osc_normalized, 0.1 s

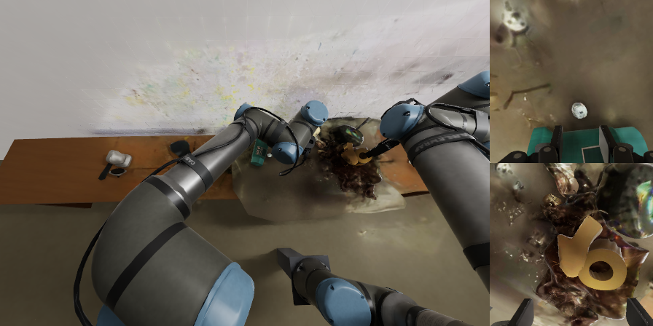R 469 -550 198, 0 2 -100, 49 -87 -1, 87. L 533 -190 83, 7 16 -98, -92 40 0, 39. Camera 226 -33 757, 34 -2 -94, -3 -100 1

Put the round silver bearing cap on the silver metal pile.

[0.000, 0.000, 0.000, 0.000, 0.000, 0.000, -1.00, 0.003, 0.002, -0.011, 0.000, 0.000, 0.000, 0.13]
